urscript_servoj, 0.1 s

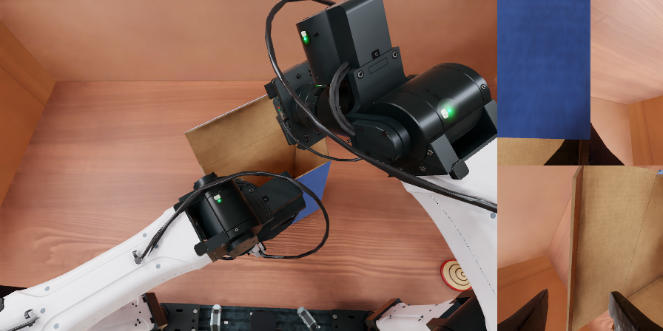R joints 36 93 119 -69 0 90, 329 -15 409, 60 42 -68, -55 -40 -74, 45. L joints -57 84 81 -84 -40 94, 228 98 256, 56 32 -77, -51 86 -1, 2. Camera 49 6 752, 44 5 -90, 3 -100 -4
servoj([0.6279, 1.6215, 2.0722, -1.1970, -0.0065, 1.5630]) # right
rq_move(130) # right
servoj([-1.0017, 1.4705, 1.4220, -1.4658, -0.6942, 1.6388]) # left
rq_move(248) # left

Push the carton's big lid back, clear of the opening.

servoj([0.6514, 1.6320, 2.0759, -1.1820, 0.0484, 1.6318]) # right
rq_move(129) # right
servoj([-0.9995, 1.4838, 1.3934, -1.4472, -0.7552, 1.6217]) # left
rq_move(255) # left
